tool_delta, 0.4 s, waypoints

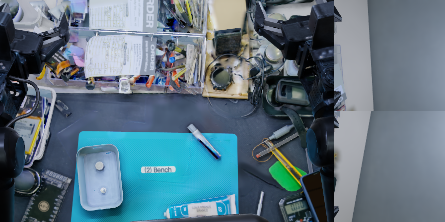R 215 863 428, -21 28 94, 98 1 22, 104. L -232 862 398, 17 35 92, 98 -1 -17, 96. Camera 1118, 0 97 24, 100 0 0

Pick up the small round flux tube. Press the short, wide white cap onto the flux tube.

R420433434527467475465 L432540443472452511472
